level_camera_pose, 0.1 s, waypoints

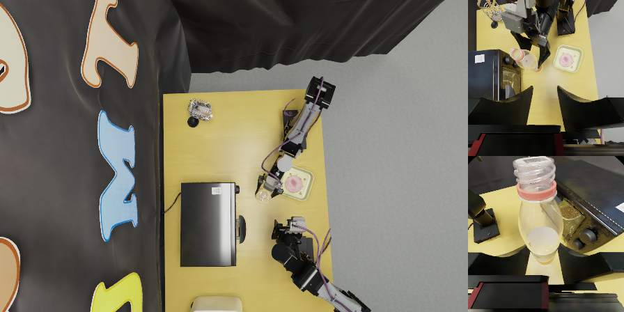R 124 1220 -44, -46 20 -86, -88 -1 47, 60. L 188 1099 -140, -3 60 80, 99 10 -4, 54. Camera 1384, 0 99 11, 100 0 0
R531805239454520414412499547060 L547775215497560580599510496054

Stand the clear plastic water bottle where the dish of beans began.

R509807279417518447446500584055 L567797227480584550596528491041
